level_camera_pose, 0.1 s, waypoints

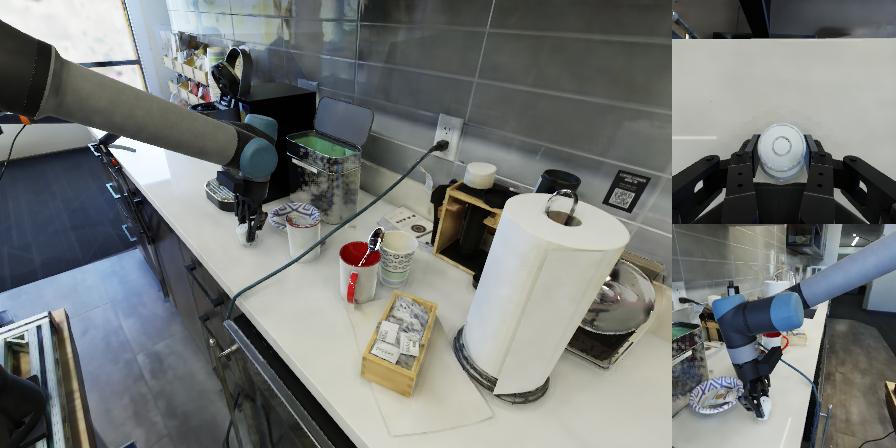R -229 509 750, -21 96 -18, -66 0 75, 38. Camera 545, 1 54 84, 100 -2 0
R443627438479596482434500575038

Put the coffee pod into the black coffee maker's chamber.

R441624436506600506434500575000
